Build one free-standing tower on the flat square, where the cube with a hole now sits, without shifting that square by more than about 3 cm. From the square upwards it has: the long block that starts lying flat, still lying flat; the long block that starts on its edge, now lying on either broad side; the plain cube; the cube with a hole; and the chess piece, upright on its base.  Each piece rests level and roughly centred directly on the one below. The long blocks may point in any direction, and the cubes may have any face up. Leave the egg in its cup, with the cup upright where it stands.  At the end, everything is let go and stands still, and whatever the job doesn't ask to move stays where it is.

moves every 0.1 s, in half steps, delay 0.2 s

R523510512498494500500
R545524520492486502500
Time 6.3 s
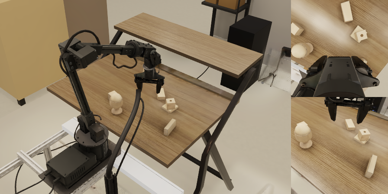C537 R504668486502599514401500517050

R569542531484476503500
R586554542482468502500
R578564531480468502500
R561568518480470504500
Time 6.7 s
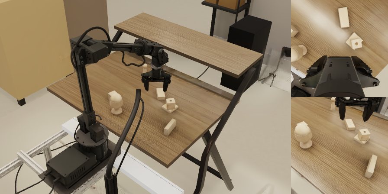C537 R515672494501599510400501502050

R536556507486480503500
R522546498490492502500
R509528494495496503500
R507516496
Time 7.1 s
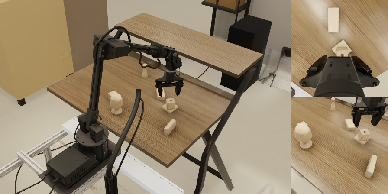C537 R522681496499600502401499489050

R505510495
R505508497
R505508497
R504510497
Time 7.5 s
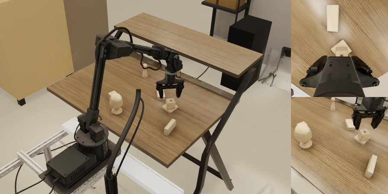C537 R523682496499600502401499488050

R503508495
R502504498
hold
hold
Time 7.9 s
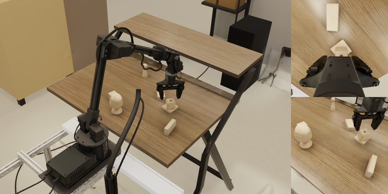C537 R523683496498600501401499488050

hold
R502516500
R503528504498498498500
R496542499
R491548498
R491536498
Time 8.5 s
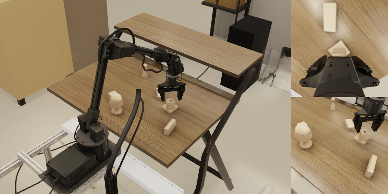C537 R525687497501600502401501487050

R491528496
R494514499
R496506499
R496502499
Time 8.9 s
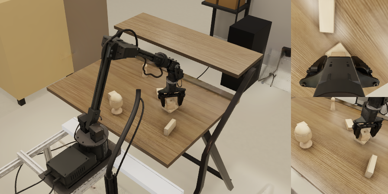C537 R525692496501600501401501487050

R496502499
R496502499
R496502499
hold
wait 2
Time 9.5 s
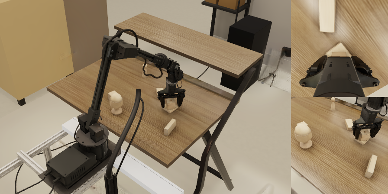C537 R525692496500600501401500487050

R500500500500502500472
R500498500500502500472
R500498500500500500483
R500500500500500500493
R500500500500500500493
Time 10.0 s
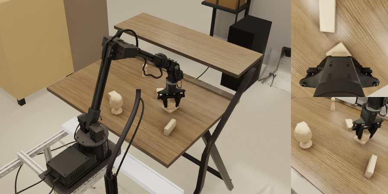C537 R524693496500600501401500487030

R500500500500500500493
R500476500
R500454502
R479446506
R457446511502502498490
R422468520504504499490
R396494523502506500490
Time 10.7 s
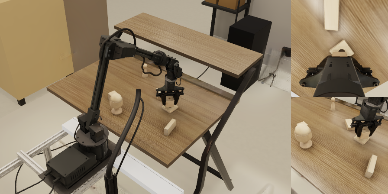C537 R521686497500600501401500489030

R400516522502504500490
R417522523504502499490
R450524514
R473522509
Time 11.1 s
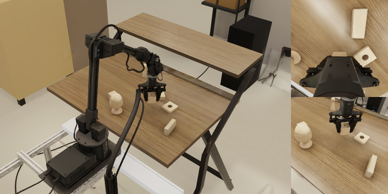C537 R503689499499600499400499494030

R491510506
R495504503
R496500503
hold
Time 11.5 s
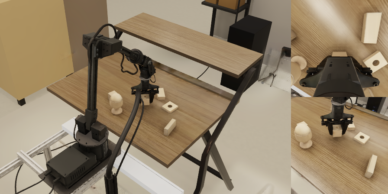C537 R501691500500600500400500492030

hold
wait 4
R500508500
R500516500502502500490
R500520498
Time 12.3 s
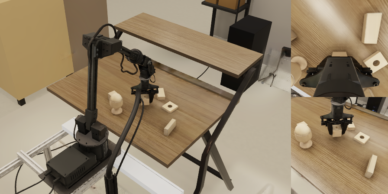C537 R501691500500600501400500493030

R497520496
R498514498
R498510500
R498508500
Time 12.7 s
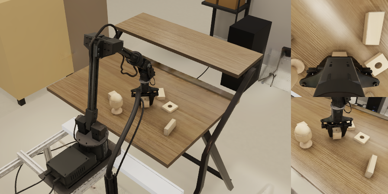C537 R501694500501600501400501493030

R498504500
hold
hold
R500502500500502502514
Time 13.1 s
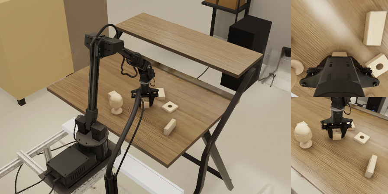C537 R501695500501600501400501493030

R500502500500502502511
R500502500500500500507
hold
hold
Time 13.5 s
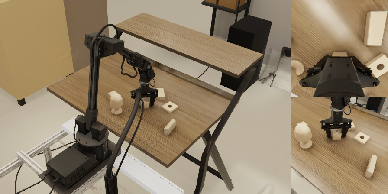C537 R500695500500600502400500493040

hold
R500474498498500500511
R500448500498500500511
R502430502500500500507
R505416507
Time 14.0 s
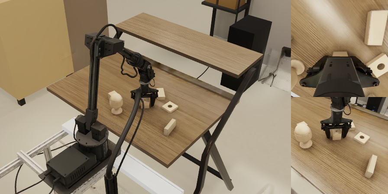C537 R499694499498600498400498494049

R526434527
R542458545
R559490562
R569520570496498501500
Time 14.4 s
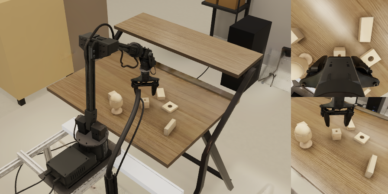C537 R503680505500600503400500493050

R562538555495498503500
R549544541
R530536518
R518528507
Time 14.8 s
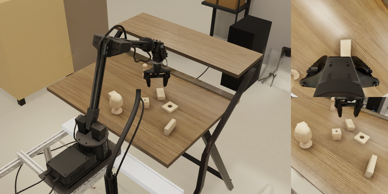C537 R514685517500600502400500494050

R510512500
R508500500
R506496499
R504498499
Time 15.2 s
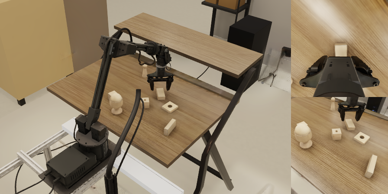C537 R515689518498600500400498494050

R504498499
R504498497
R504498499
R504498499
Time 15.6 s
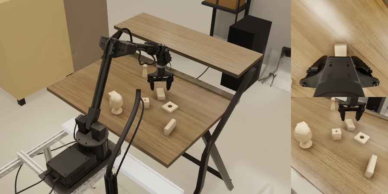C537 R515689518499600500400499493050

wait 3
R498512498500498498500
R498526498
R493534497
R491540498
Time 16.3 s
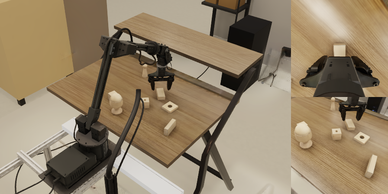C537 R516689519500600502400500493050

R491532496
R494522499
R496510501
R496506501
